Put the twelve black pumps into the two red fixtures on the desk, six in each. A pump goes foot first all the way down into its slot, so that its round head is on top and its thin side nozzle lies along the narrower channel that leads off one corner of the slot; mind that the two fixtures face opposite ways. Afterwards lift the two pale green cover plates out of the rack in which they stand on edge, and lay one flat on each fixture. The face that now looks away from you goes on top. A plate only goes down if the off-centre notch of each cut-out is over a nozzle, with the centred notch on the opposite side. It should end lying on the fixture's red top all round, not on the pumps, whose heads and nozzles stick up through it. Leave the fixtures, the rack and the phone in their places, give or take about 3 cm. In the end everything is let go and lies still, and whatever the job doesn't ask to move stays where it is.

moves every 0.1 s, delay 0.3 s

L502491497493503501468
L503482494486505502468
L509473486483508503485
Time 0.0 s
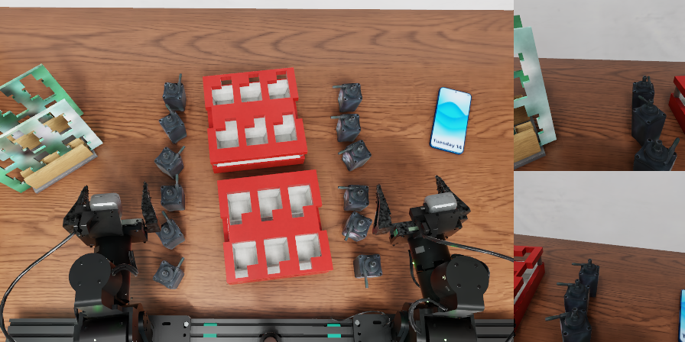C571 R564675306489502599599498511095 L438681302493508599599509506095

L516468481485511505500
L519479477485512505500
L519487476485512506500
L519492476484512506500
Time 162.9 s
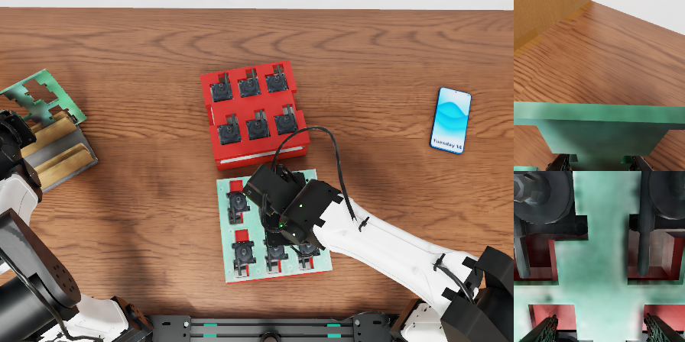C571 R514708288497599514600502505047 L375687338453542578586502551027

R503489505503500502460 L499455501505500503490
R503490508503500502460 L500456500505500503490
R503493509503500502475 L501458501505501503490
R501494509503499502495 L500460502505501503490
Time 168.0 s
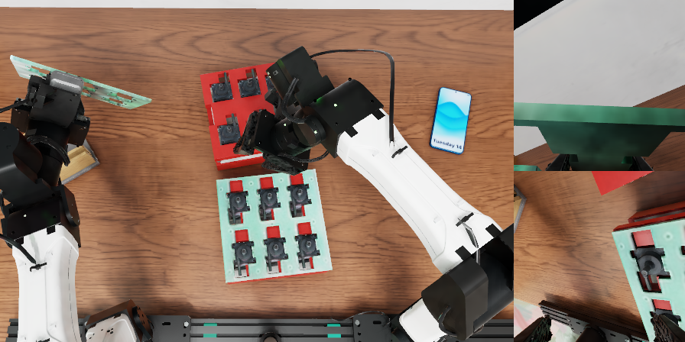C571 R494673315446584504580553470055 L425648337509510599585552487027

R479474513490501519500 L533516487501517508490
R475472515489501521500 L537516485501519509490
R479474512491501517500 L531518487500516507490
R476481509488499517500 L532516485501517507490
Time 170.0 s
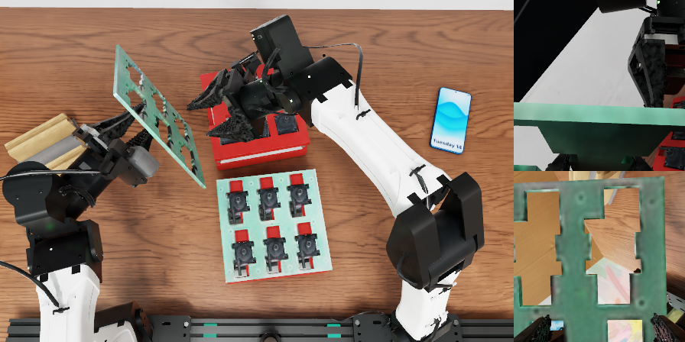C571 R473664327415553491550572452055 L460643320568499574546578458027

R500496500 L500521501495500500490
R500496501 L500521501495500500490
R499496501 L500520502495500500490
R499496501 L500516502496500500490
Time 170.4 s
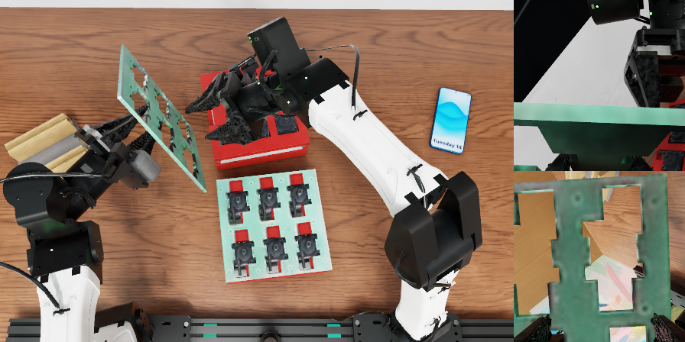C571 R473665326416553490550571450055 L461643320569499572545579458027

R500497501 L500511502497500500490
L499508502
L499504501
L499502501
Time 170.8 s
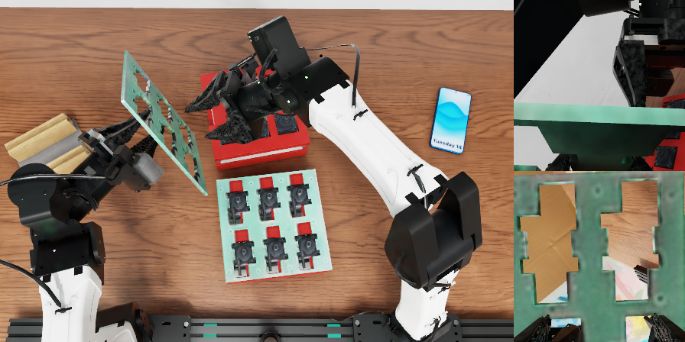C571 R473664327416553490550571451055 L461647320569502572545578456027

hold
hold
hold
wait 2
R492504499
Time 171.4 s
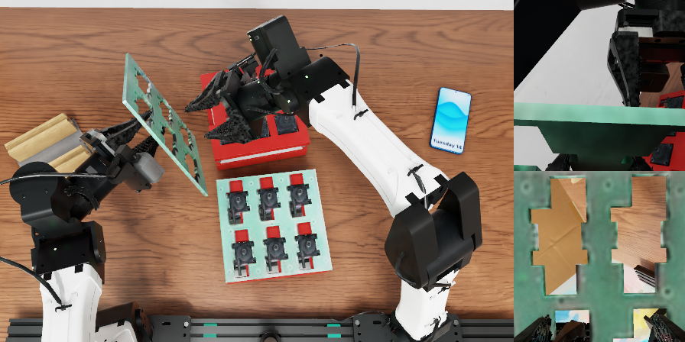C571 R472664327416553490550571451055 L461648320569502572545577455027

R486507498499501498500
R485508498
R486510500499502498500
R488510504500503498500
R490510504500503498500
R492510503500503498500
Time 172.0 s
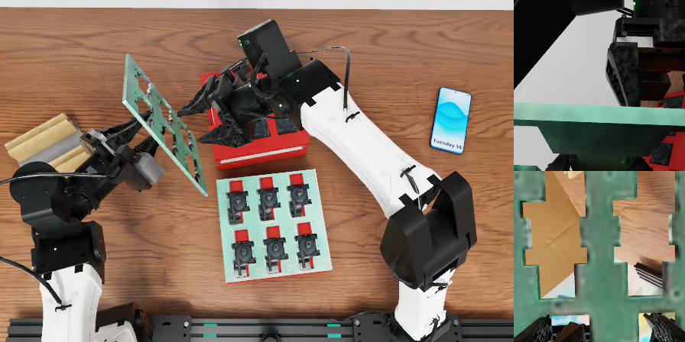C571 R468665325416553488551570450055 L461648320569502572545577455027

R492509503
R493509502
R493511501
R493513501
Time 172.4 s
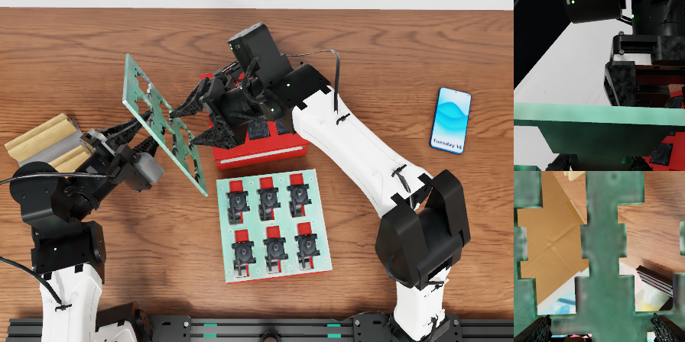C571 R466666325416553489551570450055 L461648320569502572545577455027

R494513502
R495513501
R496512500
R496511499
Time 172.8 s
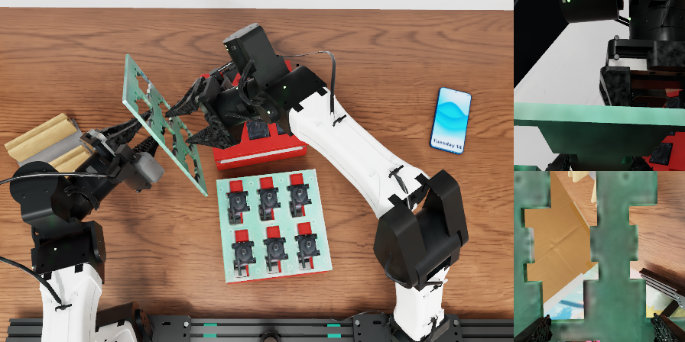C571 R464666325415553490550571450055 L461648320569503572545577454027

R496510499
R496509499
R497509498
R499506498
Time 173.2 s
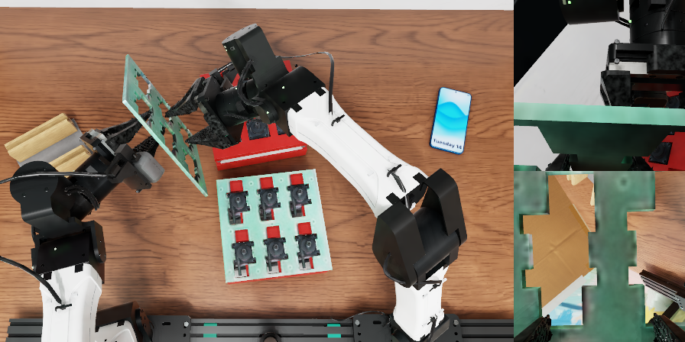C571 R464667326416553491550570449055 L461648320569503572545577454027

R500504497
R501503498
R501503498
R501501498
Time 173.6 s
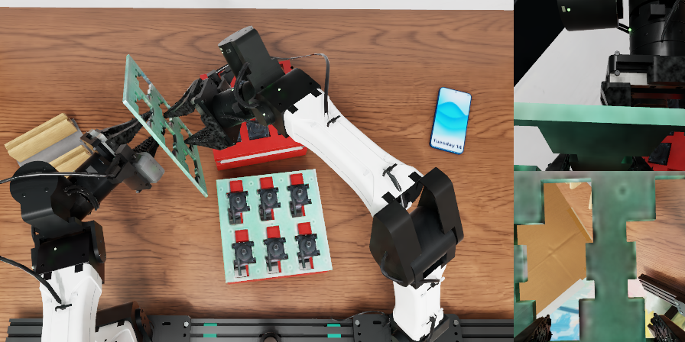C571 R463669326416554492550570449055 L461648320569503572545577454027

R501501498
hold
hold
R500498499
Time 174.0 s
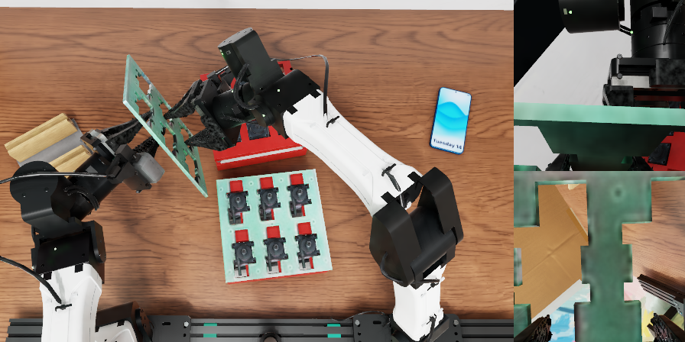C571 R463670326417554491551570449055 L461648320569503572545577454027

R500498499
R500498499
R500498499
R500498499
R500498500
R500498500500499500460
R500498500500499500460
R500498500501499500464
R500497500501499500464
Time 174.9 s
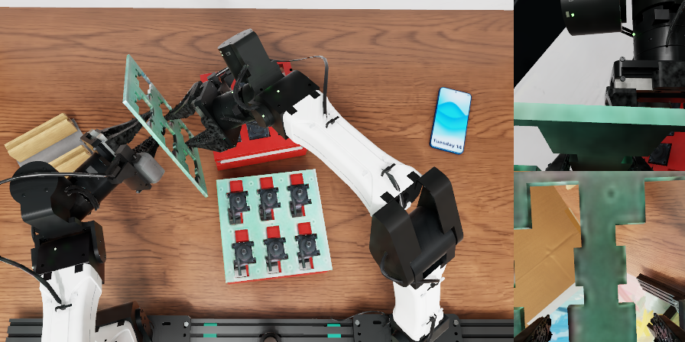C571 R463670325417555491551569449046 L462648320569503572544577454027

R500498500501499500464
R500498500
R499497500
R499498501
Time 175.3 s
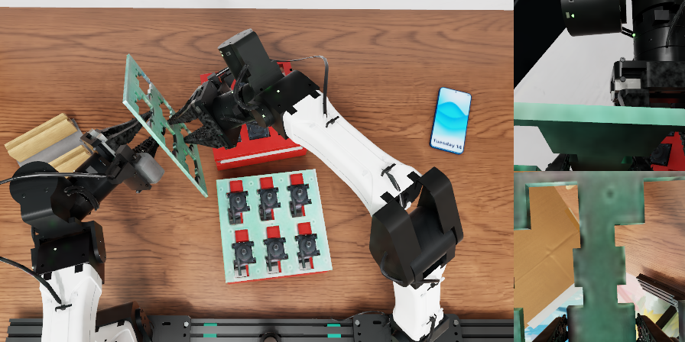C571 R463670325417555491551569448037 L462648320570503572545577454027

R499498501
R499498501 L500501500500500501522
R499498501 L500501500500500501522
R499498501 L500501500500500500518
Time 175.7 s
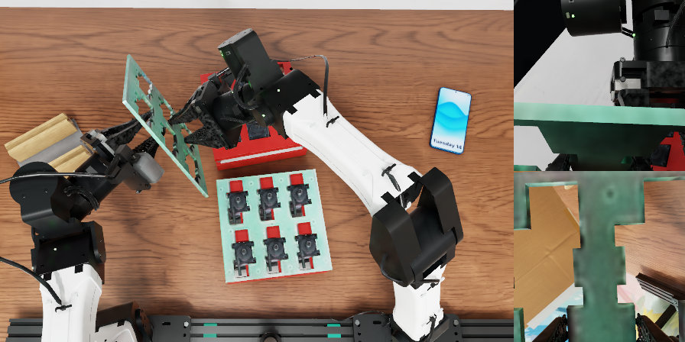C571 R463670325417555491551568448037 L462648320570502572545576454027

R499495502 L500502501
R500493503 L500503501
R500493503 L500504501
R500493503 L500504501
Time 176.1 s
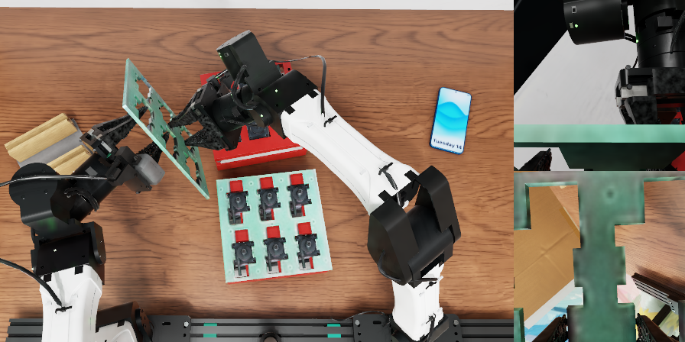C571 R463672325418556489553568449037 L462647319570502572544579456048

R500493502 L500503501
R500494502 L494503495
R500494502 L489502488
R507493505 L484506484498499500500
R513492508 L483511481497500500500
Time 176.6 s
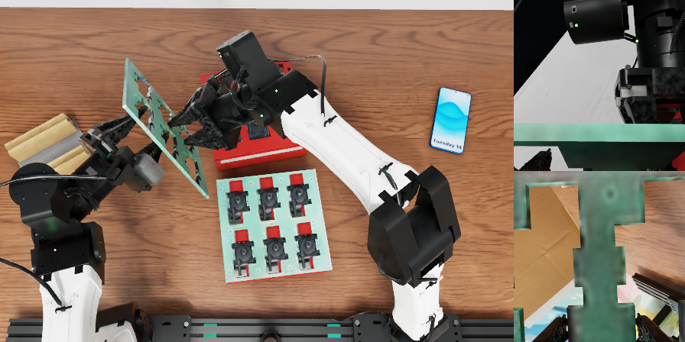C571 R463671325417555490553569450037 L461647319569502572544578456048

R520492509 L481526485493498500500
R526492514 L479538489491497501500
R523492513 L484536493492498502500
R522494515507499499490 L483536492493497502500
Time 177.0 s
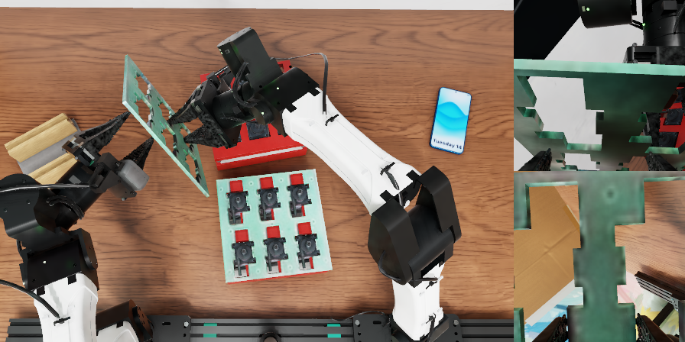C571 R465669326417555489552568448037 L454648316565503576548576456048

R524497516509499496490 L482538490493497502500
R527500519510499494490 L479543489491495501500
R526505523513499492490 L480543486492495501500
R524513525515499489490 L481542483493495500500
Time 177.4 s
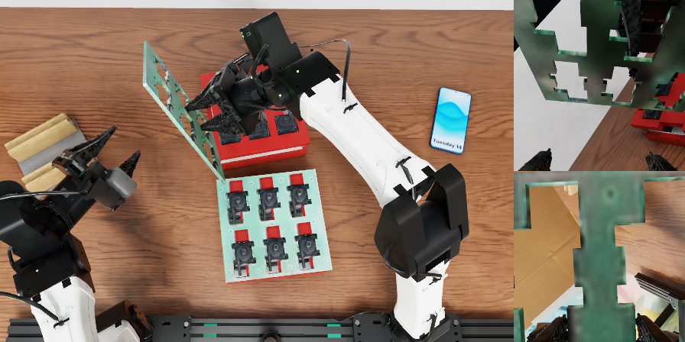C571 R471667330417556491552568448037 L448656314560510579550573453048

R522520524515498487490 L483541481493496499500
R521525523515498484490 L486540478493496498500
R521526524515498483490 L488538475494496497500
R519524521514498484490 L492532477496497498500
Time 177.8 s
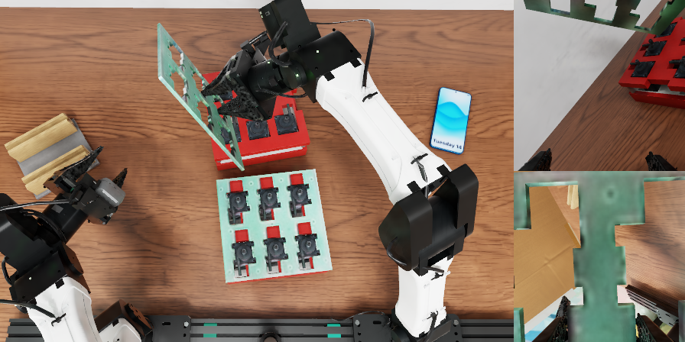C571 R478663336421561498556571457037 L439669310552519583557565450048

R521525522515497481490 L495528477498497497500
R523527522516496479490 L497527476499496496500
R525528524517496476490 L501519482501498497500
R527530524517495475490 L505509491503501500500
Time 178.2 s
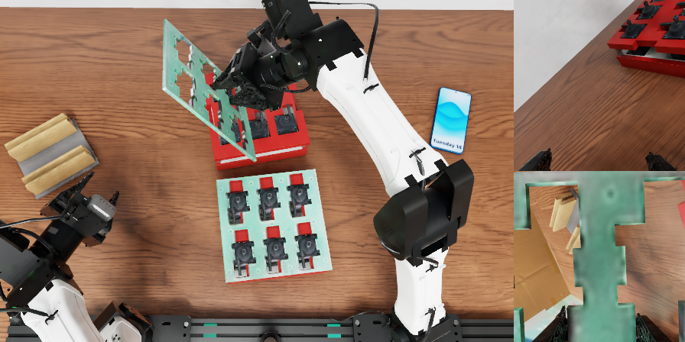C571 R483667342430571507567568470036 L432682303544526586566555449048

R527529524517495474490 L507503496504503500500
R527529523516494473490 L507503496503503498500
R526529521515494472490 L507502496503503498500
R526528520515493472490 L507502496502502497500
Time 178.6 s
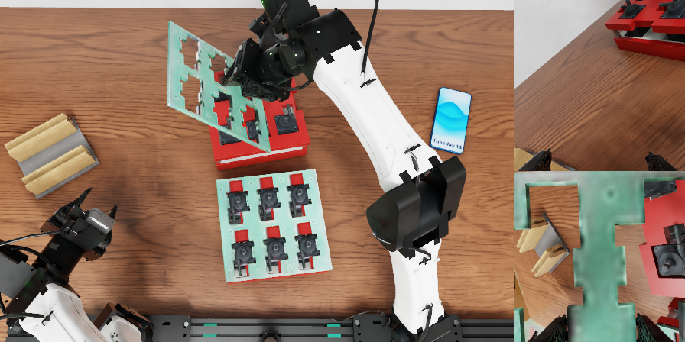C571 R488671348442580516578560482036 L431686299541527587569553451048

R526528519514493471490 L506501497502502498500
R524527517513493470490 L504501498
R522527517513493470490 L502500499
R523527517513493469490
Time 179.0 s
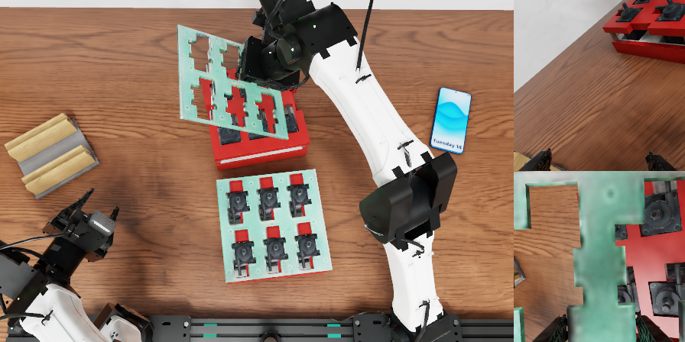C571 R494676354459587527590544495036 L432686299543526587568554450048

R523530516512493470490
R522533518511494471490
R519538513507496476490
R518547505502498480490
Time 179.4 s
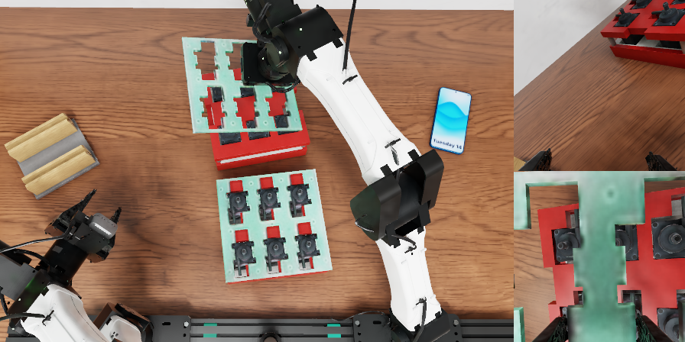C571 R499681359479590538598520509036 L433686298544524587568554450048

R516544499498500484490
R515540496497500487490
R512534497498500490490
R512534495498501491490
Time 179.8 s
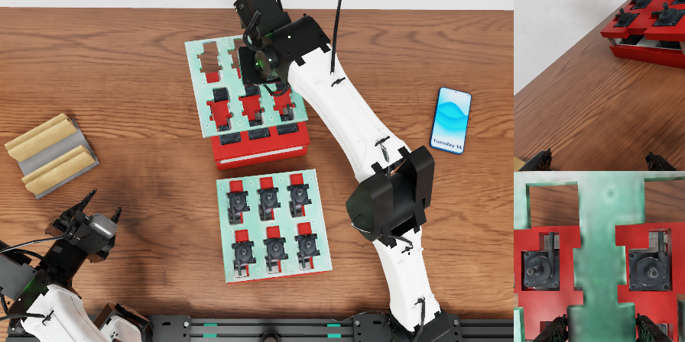C571 R500686363487588546599508513036 L433686298544524587568554450048

R512527494498501491490
R512522494498501491490
R511518496499501492490
R511520496500501492490
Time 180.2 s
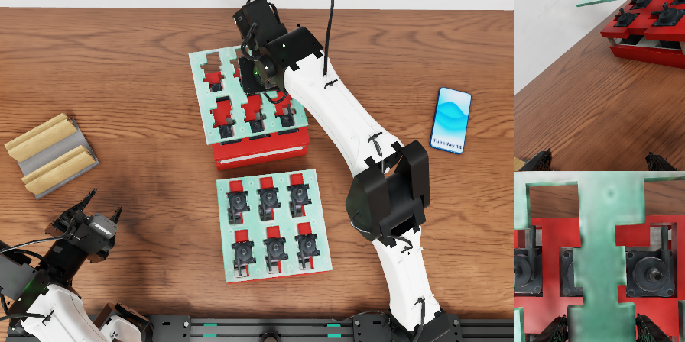C571 R501694364489589545599505514036 L433686298544524587568554450048

R511523494499501492490
R512522493498501492490
R511517494499501492490
R511514495500501492490
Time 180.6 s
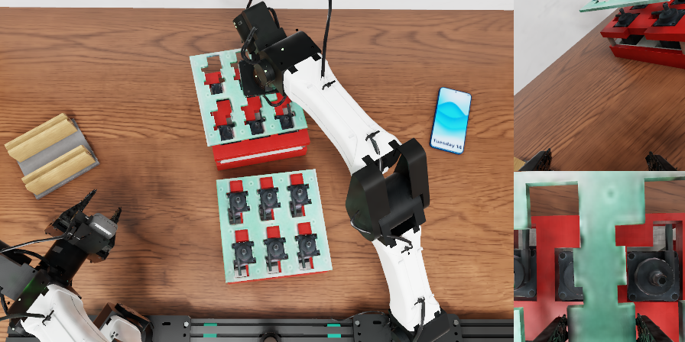C571 R501698364489589544599505514036 L433686298544524587568554450048

R511513495499501492490
R511511494499501492490
R511510495499501492490
R511510495499501492490
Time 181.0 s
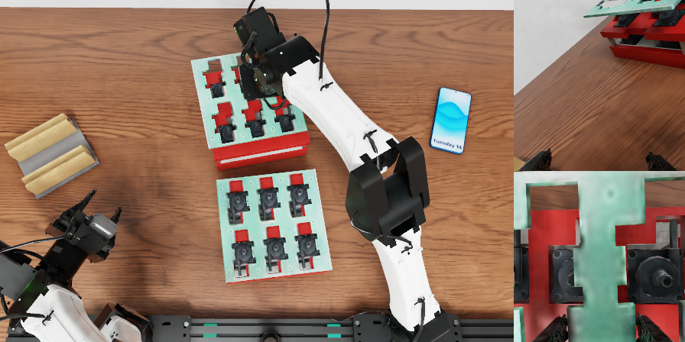C571 R501699364489589544599505514036 L433686298544524587568554450048

R511510495500501492490
R510510495499501493490
R508507496499500495490
R505501499
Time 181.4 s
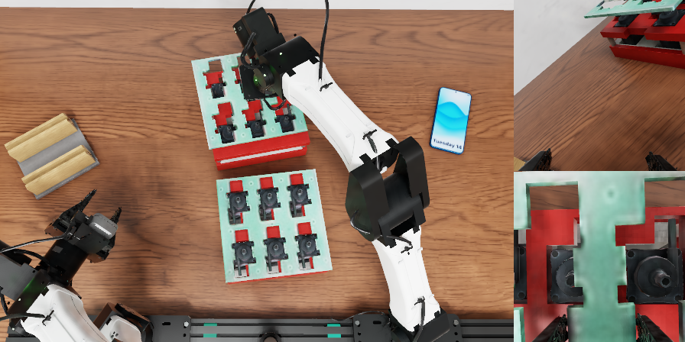C571 R502700363492589544599503513036 L433686298544524587568554450048

R503501499
R502500499
hold
hold
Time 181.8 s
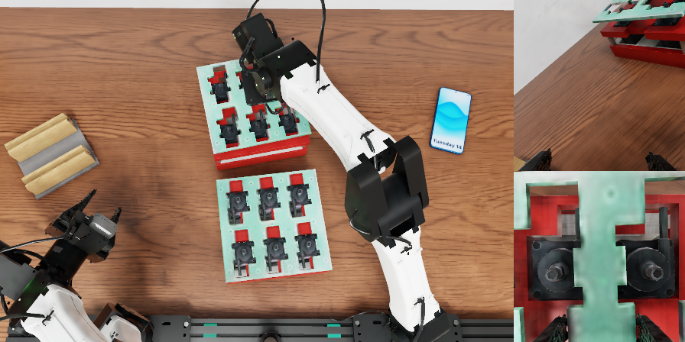C571 R504702363495590544599498514036 L433686298544524587568554450048

hold
hold
R500498500
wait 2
R500498500
R500498500
R500501500501501501490
R500503500501502502490
R499503501501502502490
R498499504502503503490
R497498505503503503490
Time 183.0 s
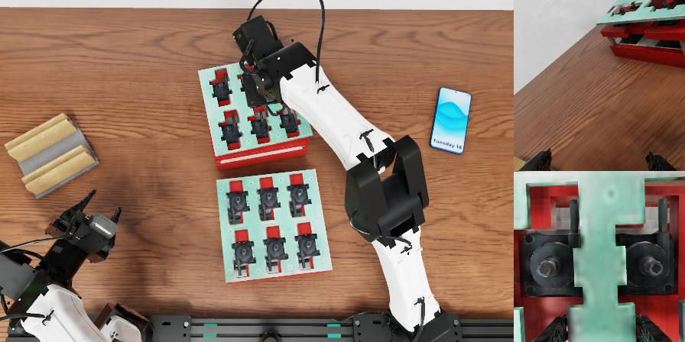C571 R504704362497590542599497514036 L433686298544524587568554450048

R497499504503503503490
R498498503502503503490
R498496503502502503490
R498496502502502502490
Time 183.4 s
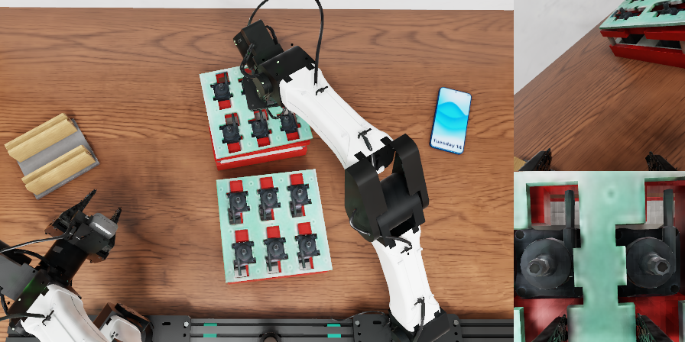C571 R504707362497590543599497513036 L433686298544524587568554450048

R498496502502502502490
R499496502501502502490
R499495502501502502490
R499495502
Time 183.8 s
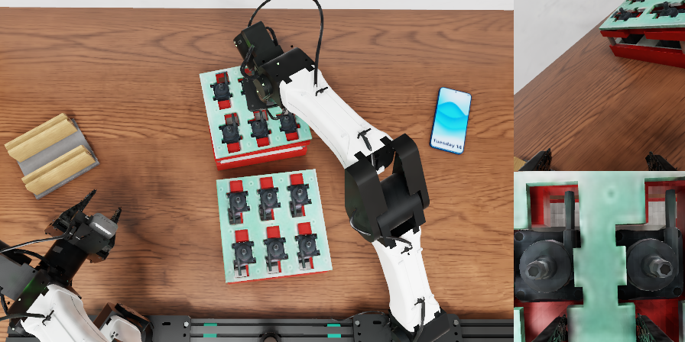C571 R504707362496590543599498513036 L433686298544524587568554450048

R498496502
R498496502
R499496502
R499496502
